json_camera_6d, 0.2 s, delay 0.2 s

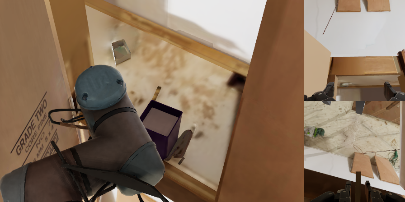R -63 143 872, 5 53 84, -94 -25 22, 28. L -430 95 784, 46 -22 86, -83 -45 33, 88. Camera 764, 0 -64 -77
{"right": {"position": [-0.063, 0.143, 0.872], "rotation": [-0.328, 0.808, -0.490, -0.943, -0.251, 0.217], "gripper": 0.028}, "left": {"position": [-0.430, 0.095, 0.784], "rotation": [-0.312, 0.866, 0.391, -0.829, -0.449, 0.334], "gripper": 0.088}}

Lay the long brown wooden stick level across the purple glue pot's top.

{"right": {"position": [-0.063, 0.144, 0.872], "rotation": [-0.328, 0.807, -0.491, -0.943, -0.251, 0.217], "gripper": 0.000}, "left": {"position": [-0.430, 0.095, 0.784], "rotation": [-0.312, 0.866, 0.391, -0.829, -0.449, 0.334], "gripper": 0.088}}
